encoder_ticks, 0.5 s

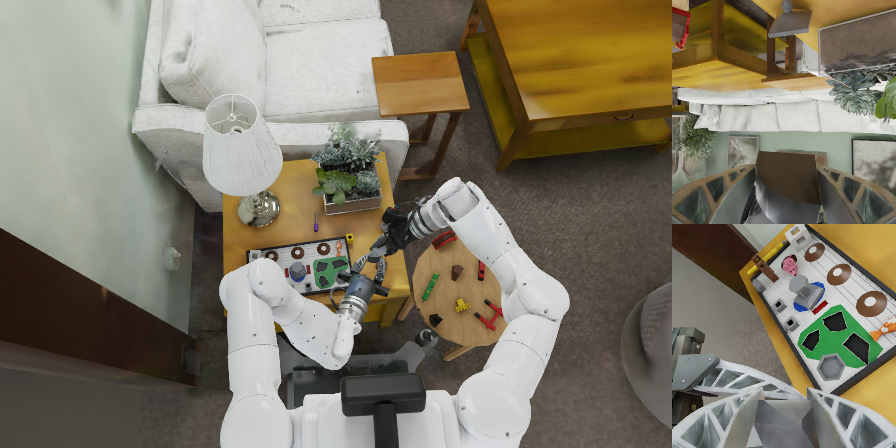R joints -25 -51 14 -61 46 40 71, 450 -75 221, -15 71 -68, 76 -36 -54, 33. L joints 9 -82 59 -107 105 50 -79, 438 -75 205, 86 -44 -26, 45 89 0, 33. Camera 17 59 1433, 40 -2 -92, -7 -100 -1
1767,1463,2212,1353,2570,2506,2852,33,2145,1110,2715,834,3246,2612,1145,33

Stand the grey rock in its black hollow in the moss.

1766,1461,2213,1353,2569,2507,2850,22,2144,1112,2713,830,3242,2614,1149,48
